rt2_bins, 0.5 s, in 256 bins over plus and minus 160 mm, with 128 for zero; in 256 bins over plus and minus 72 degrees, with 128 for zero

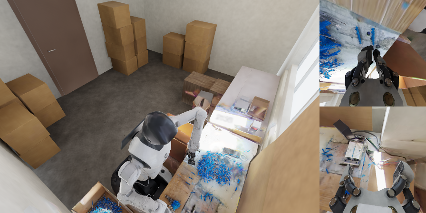R 463 -249 195, 82 12 -57, 14 -99 0, 120. L 219 352 15, -1 0 -100, -94 -34 1, 1. Camera 426 -495 1540, -41 59 -69, 82 58 0

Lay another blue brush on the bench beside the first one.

0 128 128 128 128 128 128 0 128 128 129 128 128 129 217
